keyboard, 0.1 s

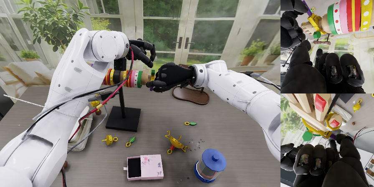R 41 382 436, -65 76 -6, 76 65 -9, 13, tips -12 -141 202, -2 -152 194, -10 -117 108, 4 -115 106, 15 -113 97. L 40 310 506, 70 71 -13, 14 4 99, 28, tips -16 139 198, -5 163 186, -8 129 111, 4 125 96, 20 119 86. Camera 690, -1 68 73, 100 1 0

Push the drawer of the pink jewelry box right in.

R> d9 r10 s4 z3 L> z3
